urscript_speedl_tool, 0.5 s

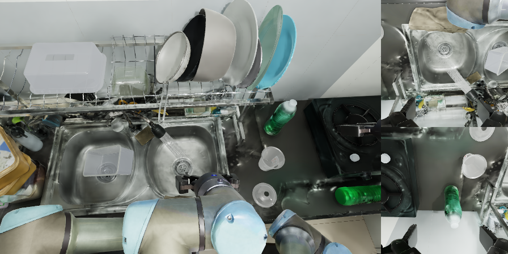R 520 594 305, -3 87 48, -99 2 -10, 88. L 58 601 155, -7 87 48, -100 -5 -6, 87. Camera 1030, 4 89 45, 100 -4 0

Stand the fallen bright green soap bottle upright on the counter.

speedl(in_tool([0.091, -0.099, 0.072, -0.07, 0.22, 0.47]), a=5) # right
rq_move(0) # right
speedl(in_tool([0.000, 0.000, 0.000, 0.00, 0.00, 0.00]), a=5) # left
rq_move(1) # left
